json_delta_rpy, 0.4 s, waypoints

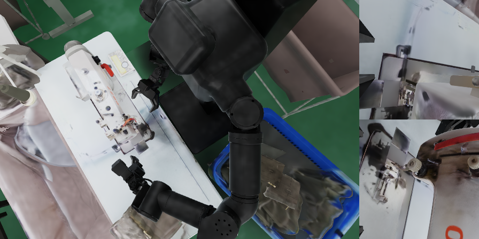R 256 -84 79, 82 29 -50, 34 -94 0, 106. L 438 120 98, 11 -64 -76, -98 -18 1, 45. Camera 219 222 1050, -10 -15 -98, -84 54 0

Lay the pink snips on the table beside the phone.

{"right": {"position": {"x": 0.7, "y": -0.7, "z": -0.7}}, "left": {"position": {"x": 8.3, "y": 1.8, "z": 6.0}, "rotation": {"roll": 0.3, "pitch": -0.3, "yaw": -0.2}}}
